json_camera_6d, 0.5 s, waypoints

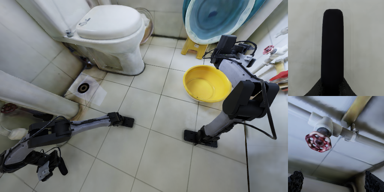R 581 -225 523, 100 -4 4, 1 78 63, 71. L -541 437 606, 33 68 66, -73 62 -27, 13. Camera 734, -10 -43 -90
{"right": {"position": [0.581, -0.225, 0.523], "rotation": [0.053, 0.626, -0.778, 0.009, 0.779, 0.627], "gripper": 0.071}, "left": {"position": [-0.541, 0.437, 0.606], "rotation": [0.591, 0.393, -0.704, -0.735, 0.622, -0.270], "gripper": 0.013}}

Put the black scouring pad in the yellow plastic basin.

{"right": {"position": [0.558, -0.142, 0.482], "rotation": [0.033, -0.280, -0.959, 0.177, 0.946, -0.270], "gripper": 0.060}, "left": {"position": [-0.487, 0.316, 0.568], "rotation": [0.037, 0.696, -0.717, -0.961, 0.221, 0.164], "gripper": 0.000}}
